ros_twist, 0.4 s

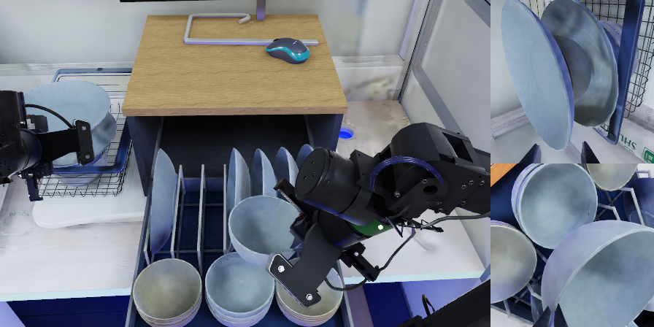R 97 -90 231, 31 39 -87, 54 68 50, 2. L 329 324 235, 82 6 -57, -57 -4 -82, 29. Camera -255 10 741, 71 -5 -70, -6 -100 1

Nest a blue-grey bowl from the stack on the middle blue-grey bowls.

right_twist: {linear: {x: -0.038, y: 0.061, z: -0.112}, angular: {x: -0.08, y: 0.03, z: 0.00}}
right_gripper: {position: 0.000}
left_twist: {linear: {x: 0.001, y: -0.001, z: -0.001}, angular: {x: 0.00, y: 0.00, z: 0.00}}
left_gripper: {position: 0.030}
